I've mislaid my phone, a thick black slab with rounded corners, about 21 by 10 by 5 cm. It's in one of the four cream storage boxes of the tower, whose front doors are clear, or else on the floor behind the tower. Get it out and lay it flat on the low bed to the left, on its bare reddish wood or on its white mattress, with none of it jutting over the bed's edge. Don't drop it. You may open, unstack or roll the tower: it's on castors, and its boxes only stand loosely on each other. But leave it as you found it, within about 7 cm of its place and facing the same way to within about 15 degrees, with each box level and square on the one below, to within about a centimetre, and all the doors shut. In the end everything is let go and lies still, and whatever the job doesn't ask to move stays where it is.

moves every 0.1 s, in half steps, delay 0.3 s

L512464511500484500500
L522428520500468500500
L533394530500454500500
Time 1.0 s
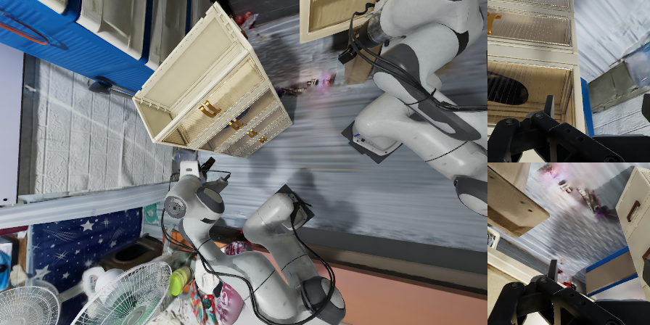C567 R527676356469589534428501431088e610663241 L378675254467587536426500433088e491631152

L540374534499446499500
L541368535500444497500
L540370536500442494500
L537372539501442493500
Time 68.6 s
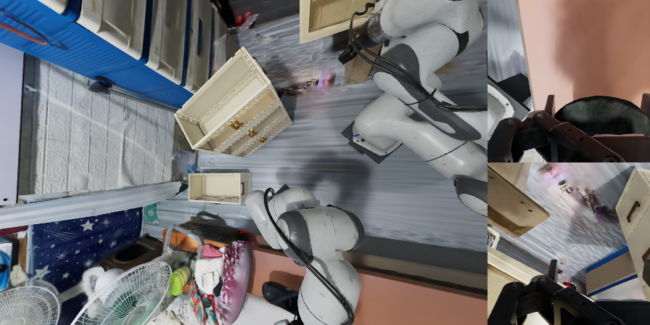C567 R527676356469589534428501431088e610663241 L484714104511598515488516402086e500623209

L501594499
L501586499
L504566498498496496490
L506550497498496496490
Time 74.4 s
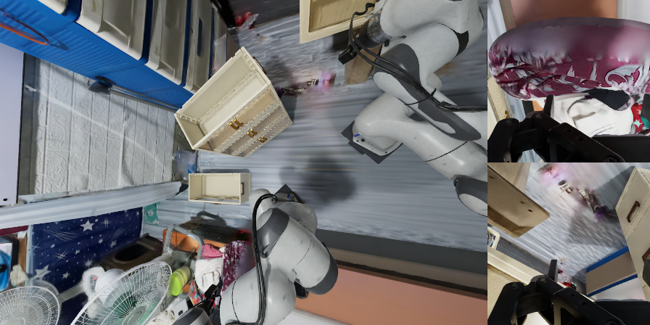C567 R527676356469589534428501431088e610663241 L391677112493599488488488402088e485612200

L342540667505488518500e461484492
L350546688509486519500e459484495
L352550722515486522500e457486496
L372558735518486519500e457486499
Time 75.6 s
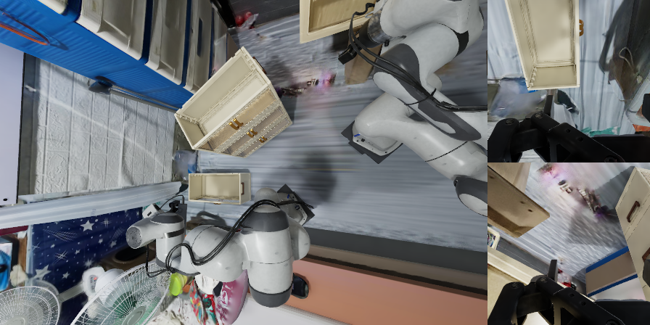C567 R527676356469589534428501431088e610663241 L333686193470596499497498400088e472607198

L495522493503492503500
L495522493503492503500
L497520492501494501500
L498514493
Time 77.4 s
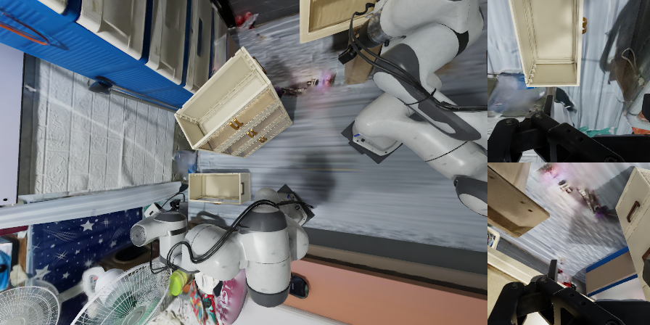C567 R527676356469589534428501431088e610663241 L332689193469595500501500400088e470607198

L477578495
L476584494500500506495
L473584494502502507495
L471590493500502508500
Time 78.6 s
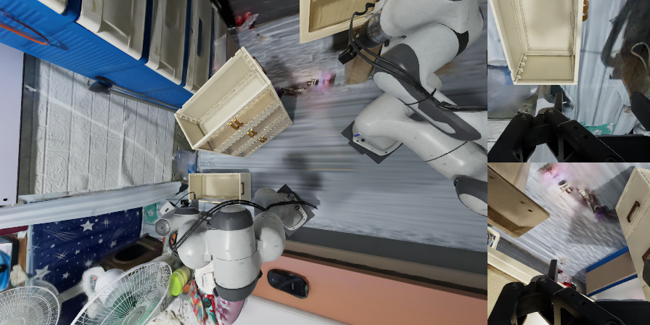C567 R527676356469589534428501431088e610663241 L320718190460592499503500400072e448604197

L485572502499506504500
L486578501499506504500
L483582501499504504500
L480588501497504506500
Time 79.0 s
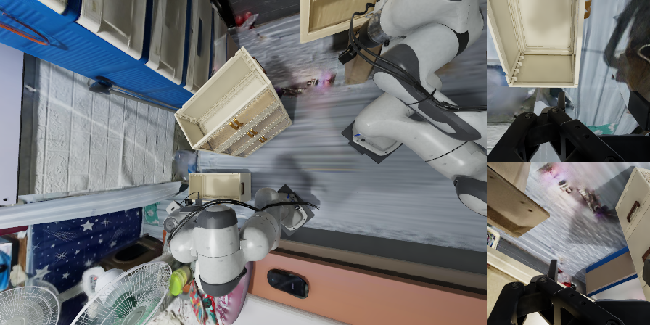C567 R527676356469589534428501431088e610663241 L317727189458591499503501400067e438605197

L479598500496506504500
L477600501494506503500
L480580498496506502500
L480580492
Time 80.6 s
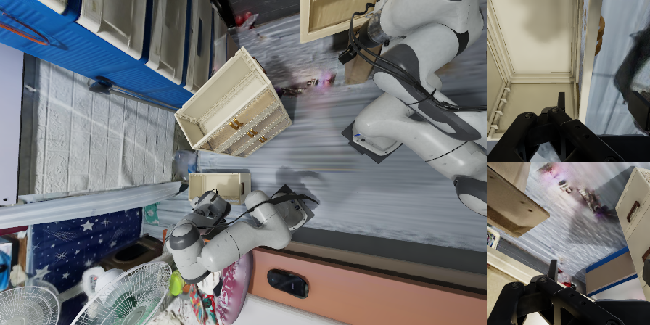C567 R527676356469589534428501431088e610663241 L313775188455589500502501400067e392633173

L499528504
L498524509
L498522509
L496522507
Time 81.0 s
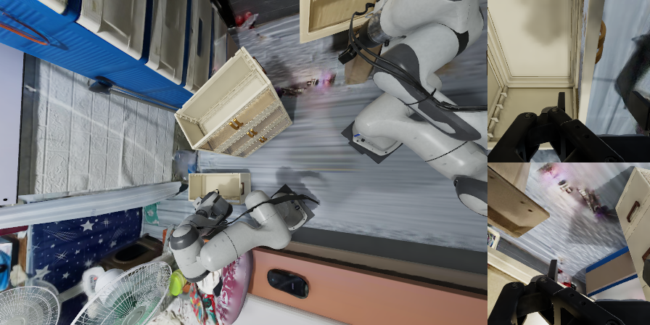C567 R527676356469589534428501431088e610663241 L313781188455589500502501400067e389638171

L497520506e482512519
L497516506e485508522
L497510506
L499504507
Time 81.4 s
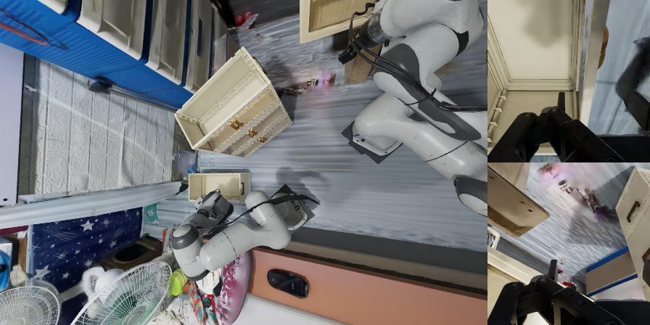C567 R527676356469589534428501431088e610663241 L313783188455589500502501400067e387640170

L499500507
L500500506
L500500506
L502500504
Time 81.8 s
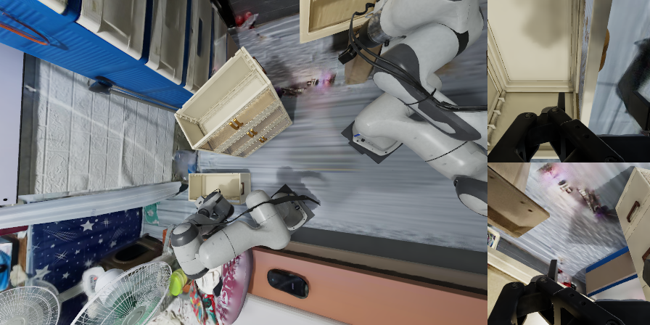C567 R527676356469589534428501431088e610663241 L312785188455589500502501400067e386641171

L502498504
L503498503
L503498500
L504498498
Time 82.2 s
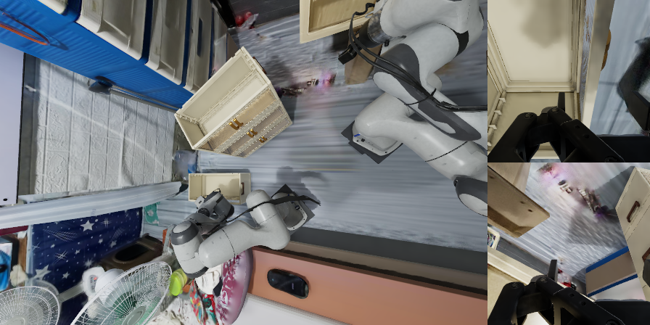C567 R527676356469589534428501431088e610663241 L312785189454589500501501400067e386641172

L504498498
L504496498
L503496500
L503496500
L503496500
L503496500
L503496500
L501496499
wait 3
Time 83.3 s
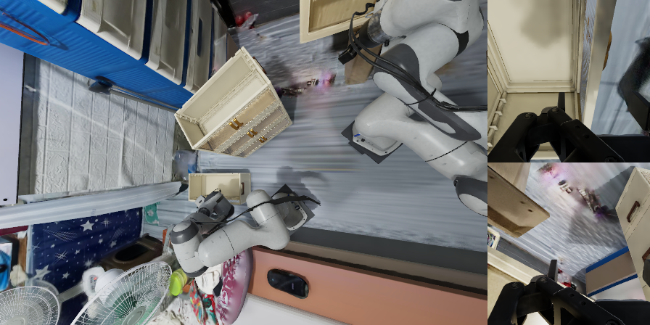C567 R527676356469589534428501431088e610663241 L312785189454589500501500400067e385641173

hold
hold
hold
L500514500500500500489
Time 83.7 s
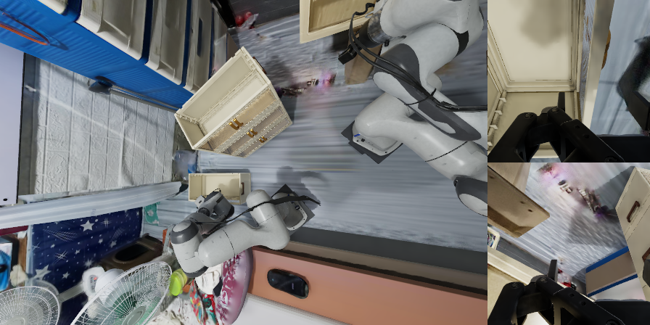C567 R527676356469589534428501431088e610663241 L312785188454589499501500400067e386641173

L501524501500500500489
L500528503500500500491
L499534501500500500495
L497536500500500500495
L493538499
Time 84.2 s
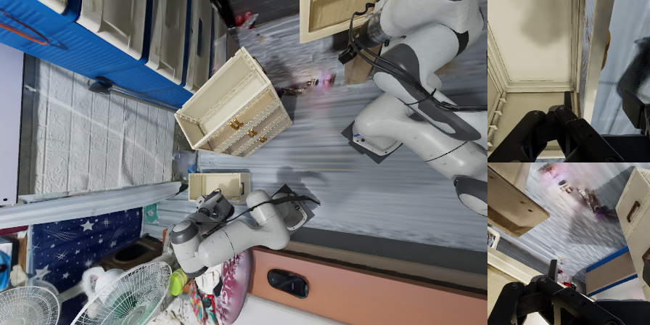C567 R527676356469589534428501431088e610663241 L313785188454589500501500400056e386641173

L490538499e476534505
L487536499e476534508
L486536498
L485530502499498501460
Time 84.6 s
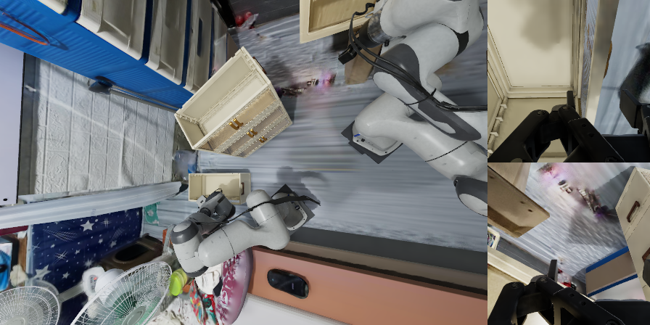C567 R527676356469589534428501431088e610663241 L314788189455590500500501400051e385643172

L485524505497498503460
L485520505499498504460
L485518505497500503462
L486518503499500501471
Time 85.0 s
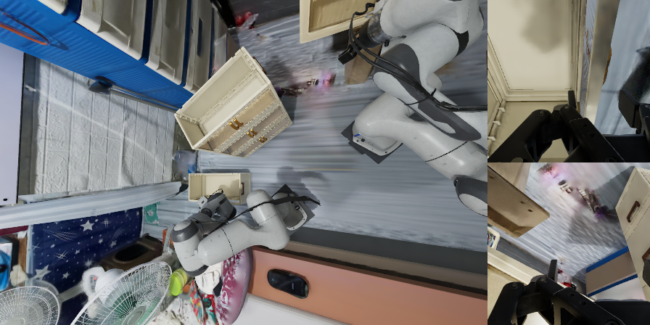C567 R527676356469589534428501431088e610663241 L314790188456590501501501400044e384644172

L487518502499500501480
L487516499499498501488
L487516499499498501488
L487516499499498501488
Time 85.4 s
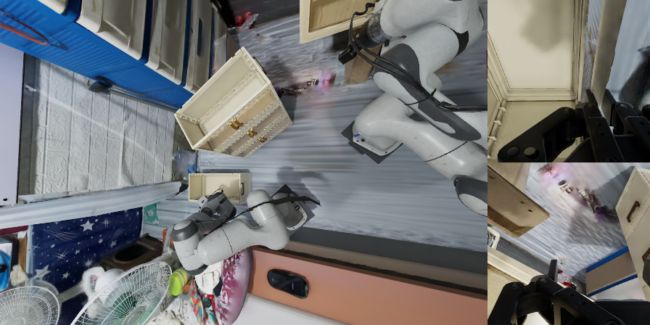C567 R527676356469589534428501431088e610663241 L314791189455589500501501400013e383645173

L487516499
L487516499
L487516499
L487516499
L487516499
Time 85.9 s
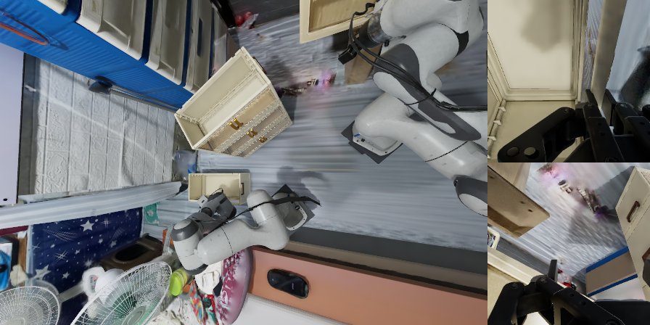C567 R527676356469589534428501431088e610663241 L314791189455589500501501400013e383645173

L487516499
L487516499
L487516499
L487516499
L487516499
L487516499
L487516499
L487516499499500501522
L487516499499500501522
L487516499499500501521
L492514500499500501513
L496510502
L499504501
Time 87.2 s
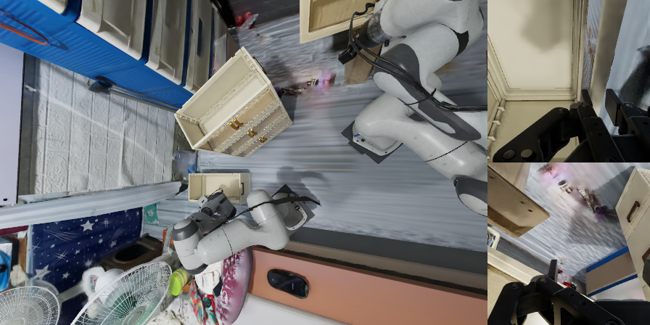C567 R527676356469589534428501431088e610663241 L313791188455589500501501400026e383645173

hold
L501496499
L501494499
L503494497
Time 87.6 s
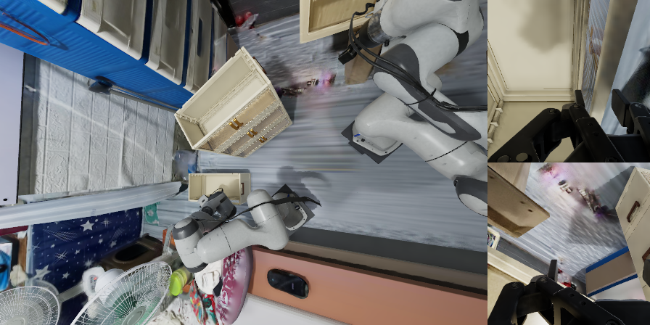C567 R527676356469589534428501431088e610663241 L312793189454589500502501400034e381648173

L503496497
L503496497
L503496500500500497500
L503496500501500496500
L503496500
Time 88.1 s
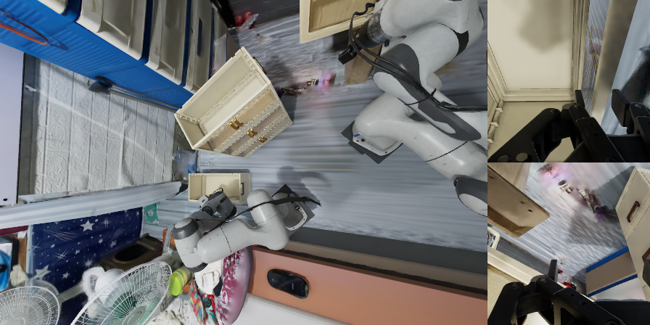C567 R527676356469589534428501431088e610663241 L312793189454589499501500400034e381648173

L503496500
L503496500
L504498501
L504498501
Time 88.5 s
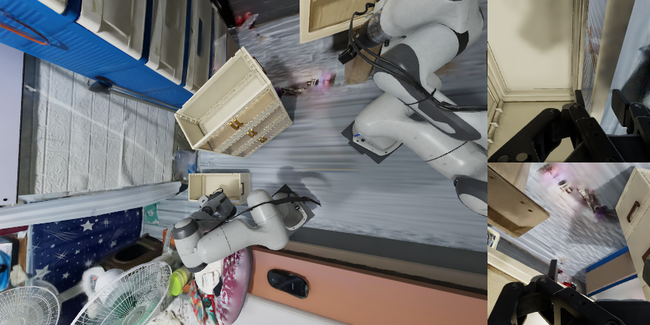C567 R527676356469589534428501431088e610663241 L312793188454589500501500400034e381648173

L504500501
L504502501
L503502500
hold
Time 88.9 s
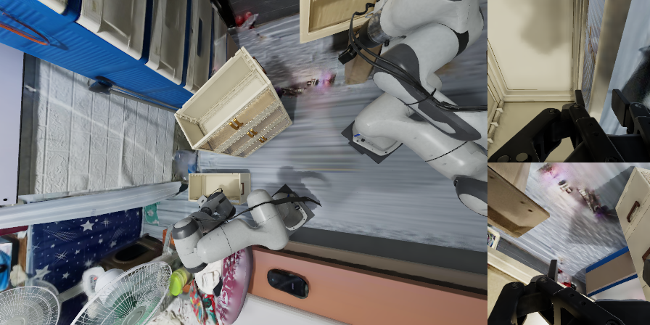C567 R527676356469589534428501431088e610663241 L312793188456590500501501400034e382647174

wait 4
L500502500
L500506500
L500506500
L500506500
L500506500
L499504501
L499504501500500500466
L499504501500500500466
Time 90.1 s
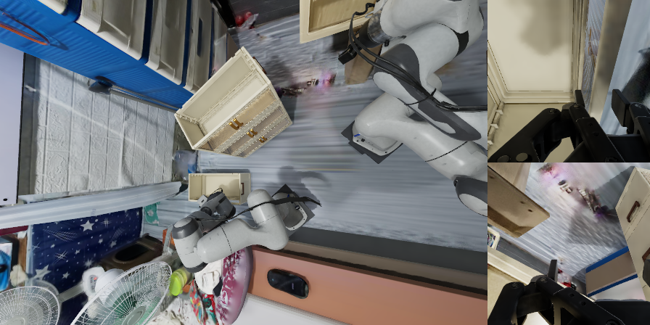C567 R527676356469589534428501431088e610663241 L313793188456590500501500400034e382646174

L499504501500500500469
L499504501500500500478
L497504500500500500487
L497504500500500500487
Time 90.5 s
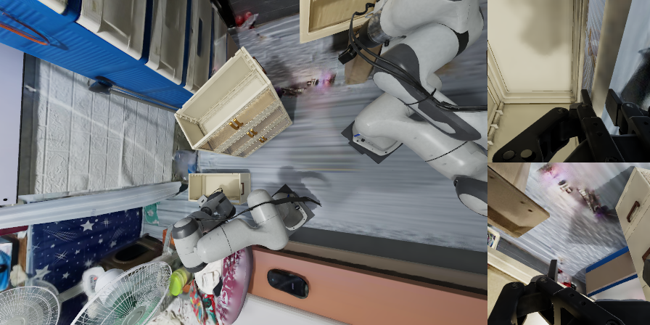C567 R527676356469589534428501431088e610663241 L313793188456590500501500400018e382646174

L497504500500500500487
L497504500
L497504500
L497504500
L497504500
L497504500
L497504500
L497504500
L497504500
L497504500
L497504500
L497504500
L497504500
L499498501
L497492503
L498484511
L499476518
L498468526
L497462533
L496452537e517452550
L495444538e521444551
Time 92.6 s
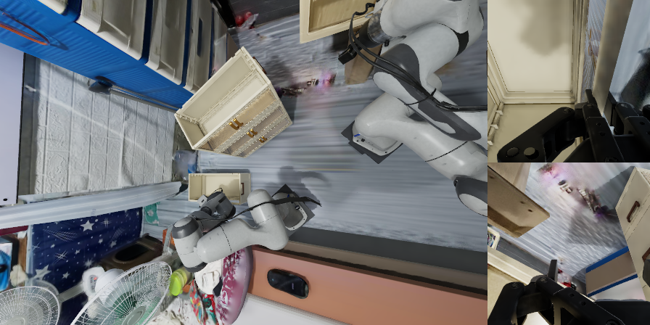C567 R527676356469589534428501431088e610663241 L313793189456590499502500400014e382646175

L496430531
L497416524
L499406516
L502398507
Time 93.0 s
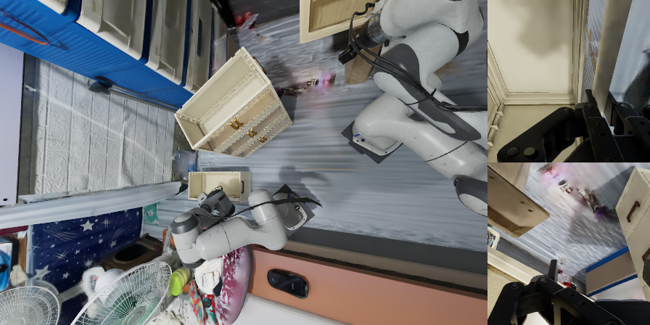C567 R527676356469589534428501431088e610663241 L313792192457590499500499400014e381645179

L500406500502494504490
L499414499502494504490
L496424499500494506490
L494434500500494506490
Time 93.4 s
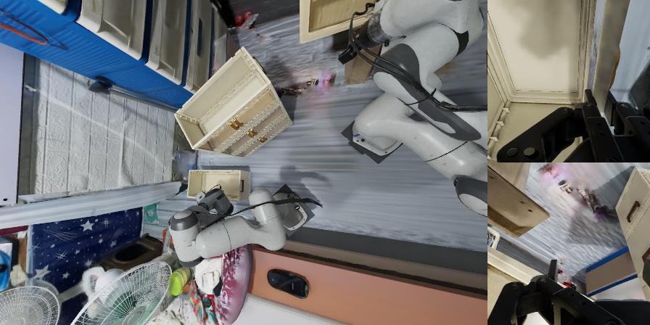C567 R527676356469589534428501431088e610663241 L313787195458591500499500400015e383640183

L493438502502494507490
L493438502503494506490
L490440499502494507490
L484442499502496507490
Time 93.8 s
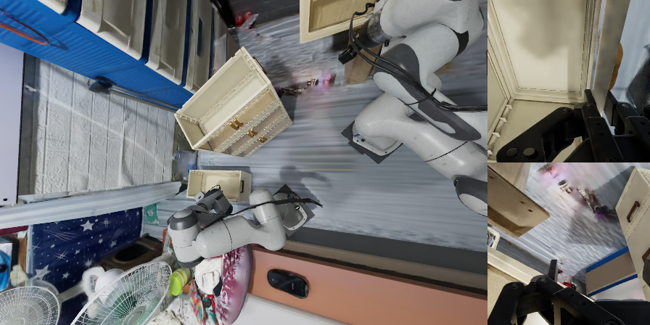C567 R527676356469589534428501431088e610663241 L313786195459591500499499400015e385638184

L479448497500498508490
L477458495499500507490
L480474495
L487488496
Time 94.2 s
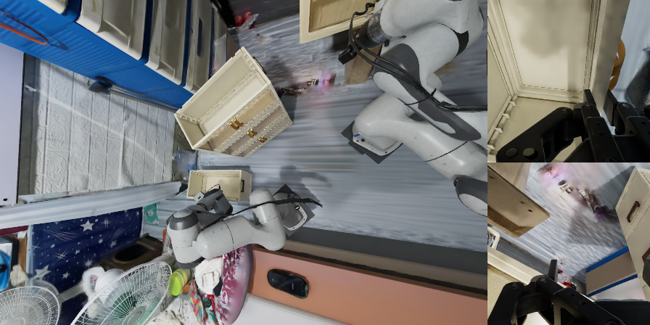C567 R527676356469589534428501431088e610663241 L315782196459591500501500400016e387635185

L494502497
L499510499
L499510499
L499510499
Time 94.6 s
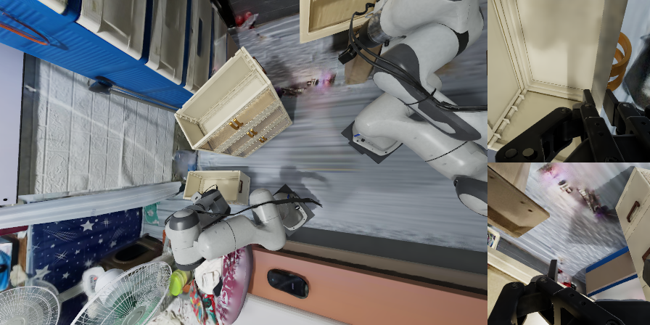C567 R527676356469589534428501431088e610663241 L312777195456590499501500400017e390631186

L496508499
L494508497
L494506497
L493506499
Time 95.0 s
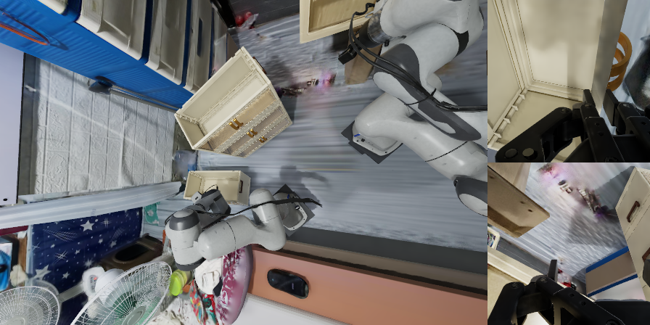C567 R527676356469589534428501431088e610663241 L313777195457590500501500400017e390631186

L492502500
L492500500
L492500500
L494498500
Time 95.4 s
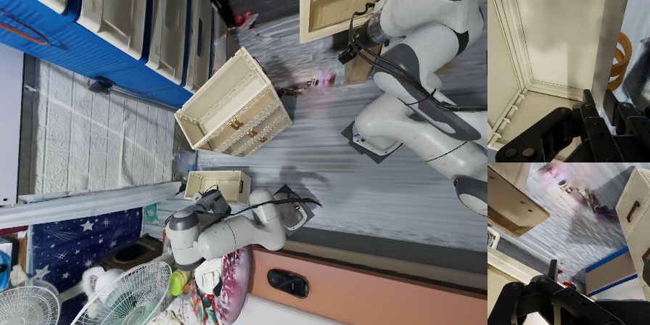C567 R527676356469589534428501431088e610663241 L313778195457590500502500400017e389632185

hold
hold
hold
hold
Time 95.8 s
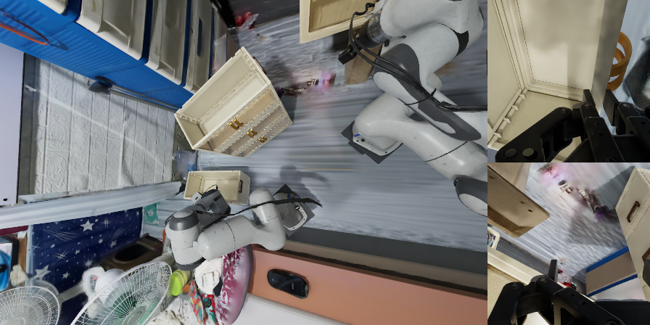C567 R527676356469589534428501431088e610663241 L312778195457590500502501400017e389632185

hold
hold
hold
L502498515
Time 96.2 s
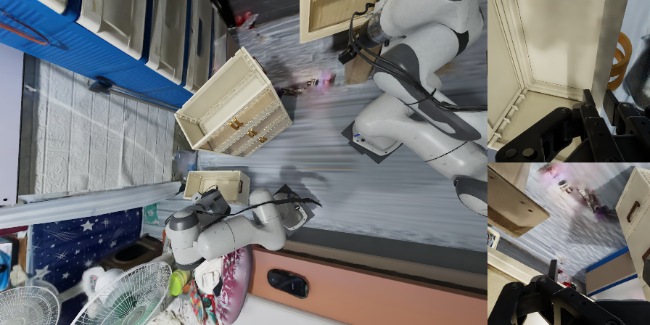C567 R527676356469589534428501431088e610663241 L312778195456590500501500400017e389632185

L503496530
L502494542
L502492551
L502494551
L499496545
L497500533
L497504524
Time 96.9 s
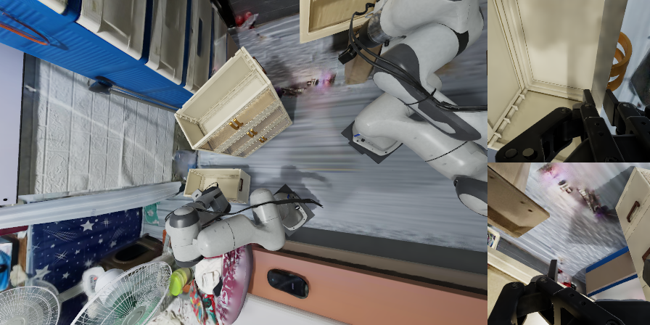C567 R527676356469589534428501431088e610663241 L312778200456590500500500400017e388632188

L496512504
L495518487500494500490
L495522473500494500490
L497526465e487518491
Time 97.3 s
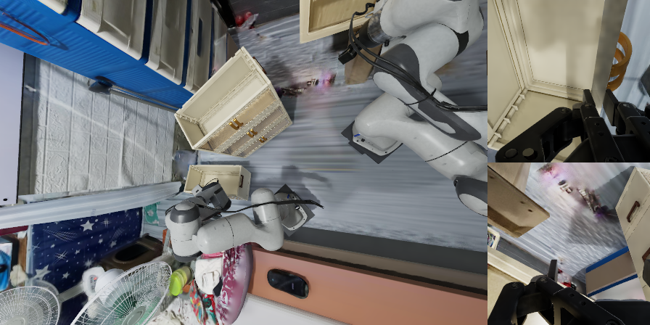C567 R527676356469589534428501431088e610663241 L313778207456590501499500400017e388632192

L498530460e484520485
L499536456
L504538457
L505538459
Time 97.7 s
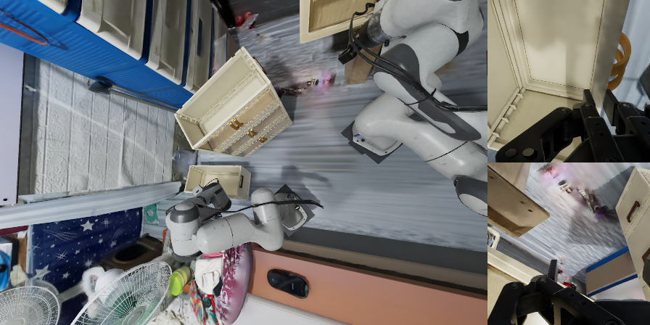C567 R527676356469589534428501431088e610663241 L312779205456590500499500400017e387634191

L505540462
L505542464
L505542464
L506544467
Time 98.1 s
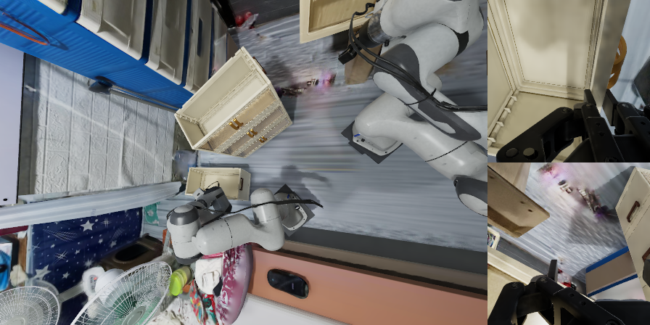C567 R527676356469589534428501431088e610663241 L312782200456590500500500400015e385636188

L506538476
L507538477
L508536480
L508536480e484524496
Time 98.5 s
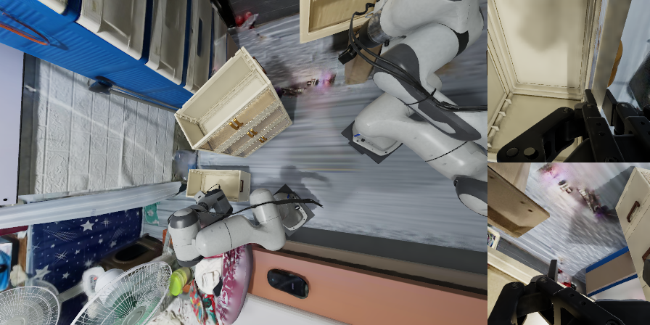C567 R527676356469589534428501431088e610663241 L312785196455589500500500400014e384638184

L508538480e484524496
L508538480
L509538481
L508534485
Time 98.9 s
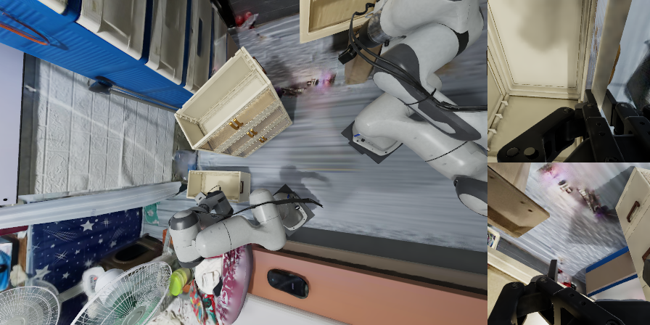C567 R527676356469589534428501431088e610663241 L311787193455589500500500400014e383640182

L509530490
L510528492
L510528492
L510528492
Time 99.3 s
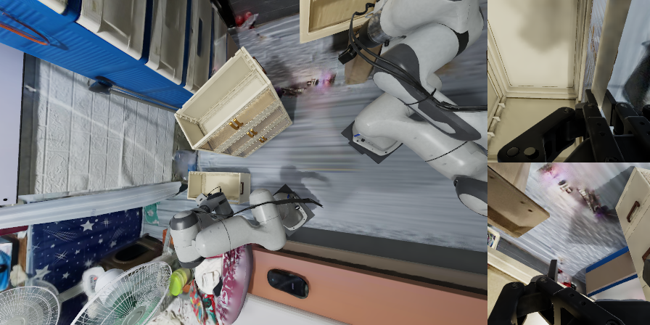C567 R527676356469589534428501431088e610663241 L311789191455589500500500400013e383642181

L510528492
L508526494
L510522498
L509516502
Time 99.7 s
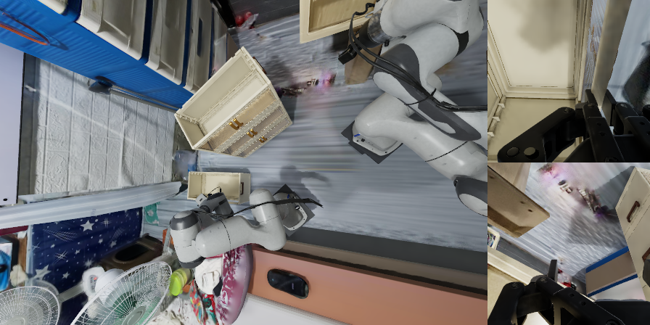C567 R527676356469589534428501431088e610663241 L311789191455589500500500400013e382642181

L509510508
L508510510
L508510510
L508510510501500499527
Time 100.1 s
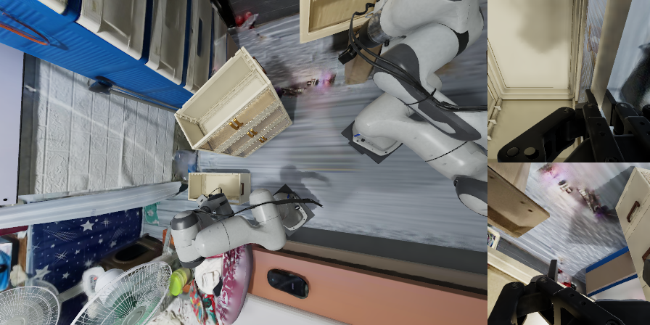C567 R527676356469589534428501431088e610663241 L311791189455589499501500400013e382643181

L508510510501500499527
L509510508501500499527
L507506504500500497518
L504502498499500499510
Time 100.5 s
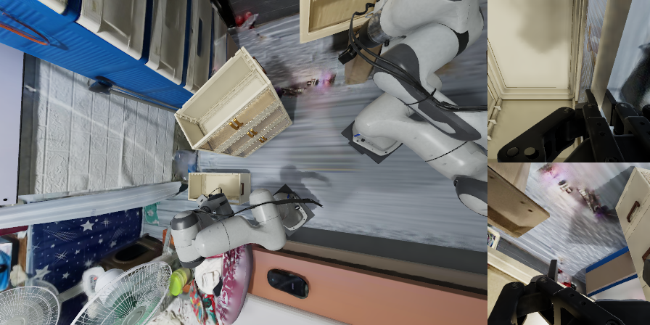C567 R527676356469589534428501431088e610663241 L312791189455589499501500400018e382643181

L501498496
L501498493
L501498493
L501498496
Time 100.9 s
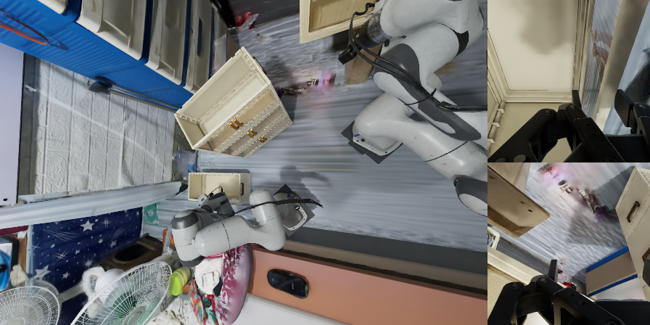C567 R527676356469589534428501431088e610663241 L312792191456590500501501400040e381644181

L501498499
hold
hold
hold
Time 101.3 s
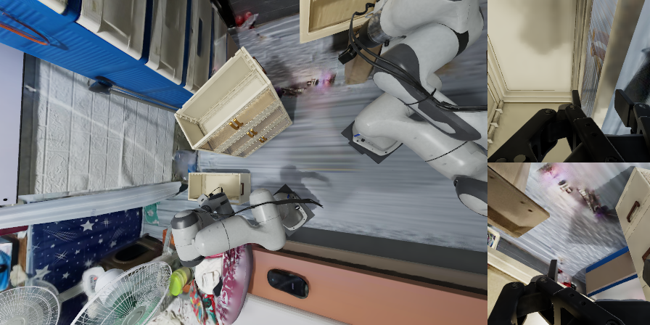C567 R527676356469589534428501431088e610663241 L312793190456590500502500400040e381644181

L490498496500502497500
L477498495
L467500494
L463502496501506496500
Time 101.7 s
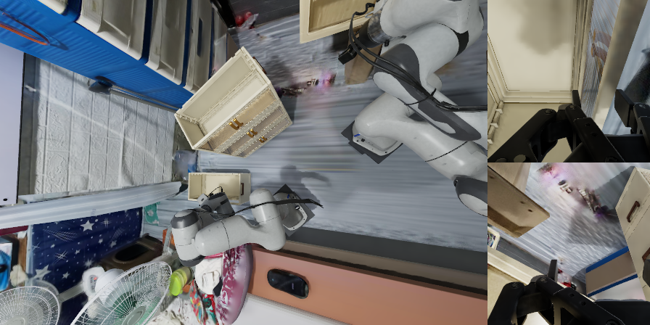C567 R527676356469589534428501431088e610663241 L312793191456590499502500400040e381644182

L473502497501506496500
L476504497500506494500
L481506497500506494500
L481508497500506494500
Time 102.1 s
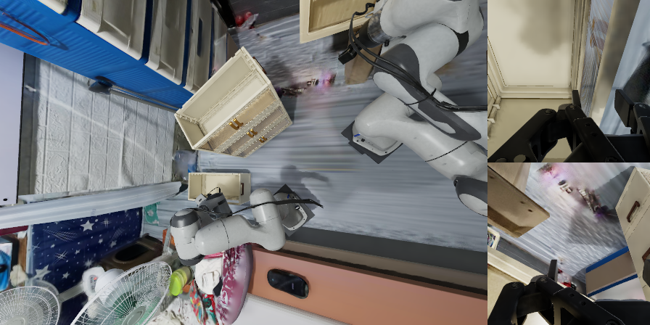C567 R527676356469589534428501431088e610663241 L308792190456590499502500400040e381644182

L484508499500504494500
L490512499
L494516500
L500522500
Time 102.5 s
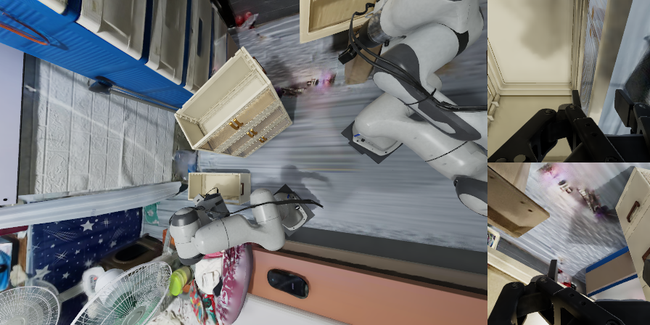C567 R527676356469589534428501431088e610663241 L304792189457590500501500400040e380645183

L503526500
L504526498
L501522499
L501518499
